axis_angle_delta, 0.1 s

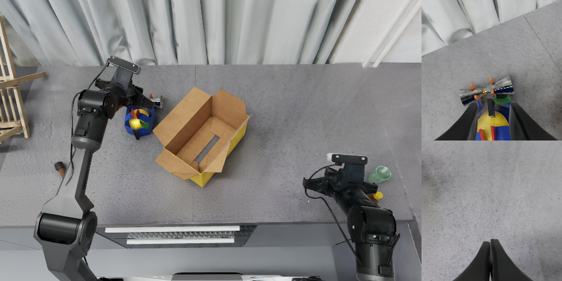R 270 -312 192, 71 -5 -70, -8 -100 0, 0. L 519 207 214, 72 -11 -69, -33 -92 -20, 25. Camera 6 -14 864, 47 0 -88, 0 -100 0

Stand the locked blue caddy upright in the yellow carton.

right position: 0.5 -0.3 -1.5; rotation: 0.02 0.99 -0.13 3.5
left position: 1.7 1.1 -3.2; rotation: -0.55 0.69 0.47 10.9; gripper: 2.4
